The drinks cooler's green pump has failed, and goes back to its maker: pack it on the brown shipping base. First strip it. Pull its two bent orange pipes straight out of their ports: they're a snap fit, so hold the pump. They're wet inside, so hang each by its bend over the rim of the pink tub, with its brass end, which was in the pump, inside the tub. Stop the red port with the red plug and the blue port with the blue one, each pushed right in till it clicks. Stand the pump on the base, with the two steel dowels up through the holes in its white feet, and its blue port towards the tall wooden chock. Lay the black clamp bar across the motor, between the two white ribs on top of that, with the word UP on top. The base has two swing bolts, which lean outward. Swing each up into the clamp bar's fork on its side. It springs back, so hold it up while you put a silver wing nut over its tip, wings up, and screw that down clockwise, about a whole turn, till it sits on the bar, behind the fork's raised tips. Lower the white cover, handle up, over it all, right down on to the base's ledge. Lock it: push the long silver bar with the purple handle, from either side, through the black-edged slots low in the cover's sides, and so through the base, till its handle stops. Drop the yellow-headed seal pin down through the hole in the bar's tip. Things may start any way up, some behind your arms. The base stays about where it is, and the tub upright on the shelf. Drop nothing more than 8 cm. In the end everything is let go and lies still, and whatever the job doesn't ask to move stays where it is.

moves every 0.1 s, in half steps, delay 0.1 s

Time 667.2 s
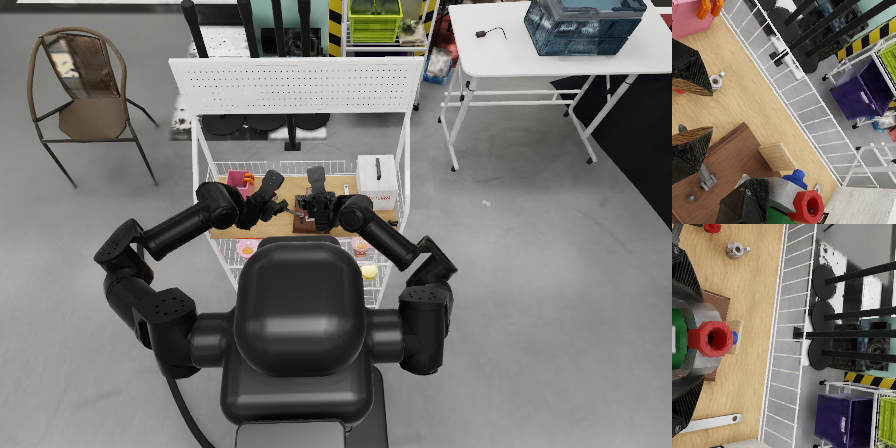C560 R484784441488568573599500516060e561746349 L456784437520572567584523450028e380725346

R489526517512530500490 L470514509477470492500
R487548507507518499490 L466516513479468493500
R493564501503508499490 L466518511480470496500
R500550496 L477514505486482497500
R497518494 L473518508486480497500
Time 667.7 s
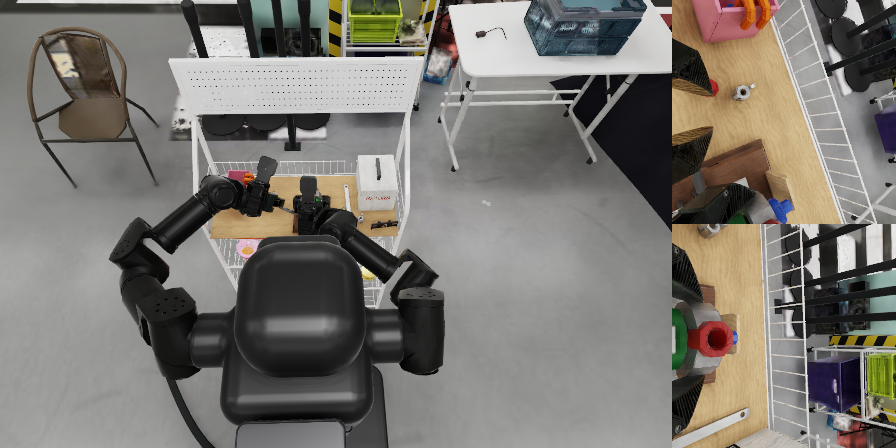C560 R483793445502562578600500498060e551752346 L451787439510582556595509470028e387728350

R496500498 L467528510482474495500
L475522509488482498500
R496498498e509492509 L476520507491488500500
Re509490512 L480522507492490498500
L477522508494490499500
